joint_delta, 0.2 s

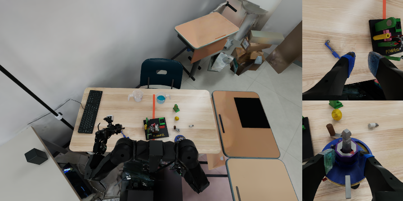R joints -41 24 -25 88 38 -29 39, 160 -204 101, 92 -19 -35, -20 -98 3, 32. L joints 43 -46 -33 118 -78 -2 54, 219 242 209, 56 -34 -75, -1 -91 41, 19. Camera -172 31 1268, 50 0 -87, 3 -100 2

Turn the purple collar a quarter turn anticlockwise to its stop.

R500500501500500500500511 L500500500500500500500501
